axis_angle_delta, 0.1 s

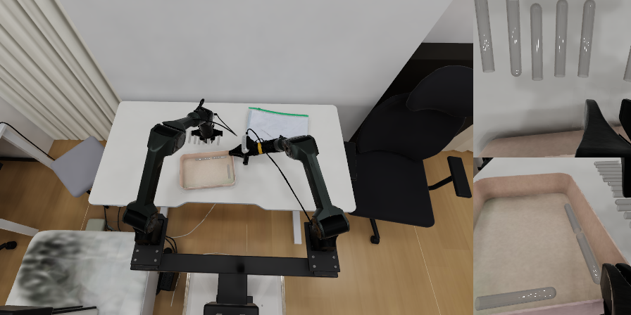R 392 35 54, -2 94 -35, 100 1 -1, 4. L 452 151 65, 6 2 -100, 3 -100 -2, 20. Camera -187 -24 1106, 47 3 -88, 4 -100 -1

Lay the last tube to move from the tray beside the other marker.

right position: -0.2 -0.2 -0.8; rotation: -0.98 0.18 -0.09 1.6; gripper: 0.3
left position: -3.7 -1.7 0.4; rotation: 0.01 -0.56 0.83 1.8; gripper: 1.9
